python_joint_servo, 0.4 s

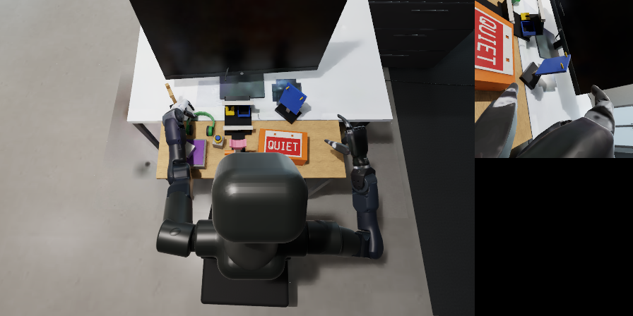R joints 4 -44 -15 -22 -14 -9 -3, 392 -327 247, 73 58 -38, 57 -20 79, 93, tips 18 66 175, 19 174 184, 0 92 117, -19 97 119, -36 103 117. L joints -46 16 13 33 68 12 -49, 588 243 20, 7 -51 -85, 93 35 -13, 34, tips -3 92 164, -3 145 176, 10 97 113, 24 100 112, 41 104 109. Camera -16 19 1138, 31 1 -95, 0 -100 -1
right.servo_j([0.063, -0.768, -0.256, -0.376, -0.237, -0.153, -0.060])
right.gripper.move(0.093)
right.move_thumb(0.018, 0.066, 0.175)
right.move_index(0.019, 0.174, 0.184)
right.move_middle(0.000, 0.092, 0.117)
right.move_ring(-0.019, 0.097, 0.119)
right.move_little(-0.036, 0.103, 0.117)
left.servo_j([-0.807, 0.276, 0.227, 0.584, 1.189, 0.216, -0.862])
left.gripper.move(0.034)
left.move_thumb(-0.003, 0.092, 0.164)
left.move_index(-0.003, 0.145, 0.176)
left.move_middle(0.010, 0.097, 0.113)
left.move_ring(0.024, 0.100, 0.112)
left.move_little(0.041, 0.104, 0.109)

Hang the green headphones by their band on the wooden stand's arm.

right.gripper.move(0.091)
right.move_thumb(0.019, 0.066, 0.175)
right.move_index(0.019, 0.175, 0.184)
left.servo_j([-0.808, 0.240, 0.267, 0.617, 1.212, 0.196, -0.830])
left.gripper.move(0.032)
